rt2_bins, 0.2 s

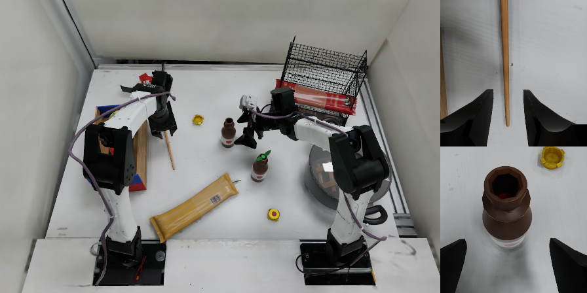R 393 -23 87, 15 90 -41, 99 -15 3, 82. L 398 229 64, 27 6 -96, 28 -96 2, 31. Camera -155 46 951, 49 -1 -87, 0 -100 1

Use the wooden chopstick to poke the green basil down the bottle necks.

0 128 128 128 128 128 128 16 128 128 127 128 128 128 167
